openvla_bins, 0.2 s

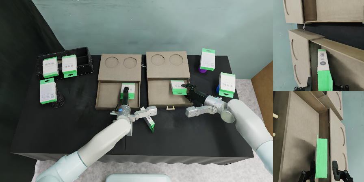R 249 -9 938, -64 -41 66, -3 -83 -55, 33. L -49 9 943, 4 -55 83, 1 84 55, 33. Camera 916, -2 -44 -90

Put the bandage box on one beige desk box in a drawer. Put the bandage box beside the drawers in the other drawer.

128 132 120 128 127 127 137 128 132 120 129 127 129 138
